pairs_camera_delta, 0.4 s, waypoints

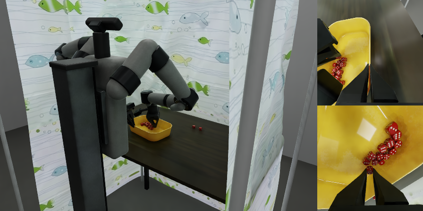R -20 114 1395, 13 87 47, 13 -48 87, 15. L -141 111 1333, 56 82 -13, -71 40 -58, 3. Camera 616, 0 -94 -34

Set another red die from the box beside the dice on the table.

R: position x=+3 y=-10 z=-8 rotation rx=-0.9 ry=+0.7 rz=+0.1 grip=-15 | L: position x=-1 y=+2 z=-2 rotation rx=-0.3 ry=+0.1 rz=+0.3 grip=-3
